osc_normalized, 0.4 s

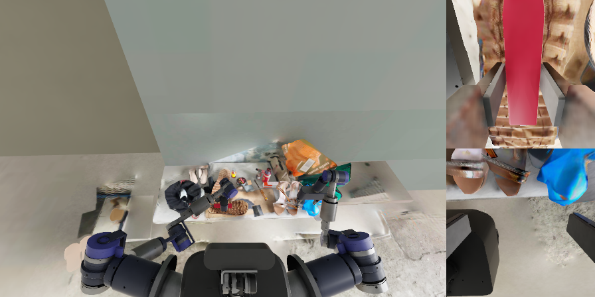R 413 -484 211, 0 -1 -100, -2 -100 1, 90. L 459 17 71, 0 -1 -100, 100 -1 0, 28. Camera -108 40 1339, 65 -1 -76, -1 -100 1

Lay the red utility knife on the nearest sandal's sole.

[0.000, 0.000, 0.000, 0.000, 0.000, 0.000, -0.99, -0.006, 0.000, -0.060, 0.000, 0.000, 0.000, 1.00]
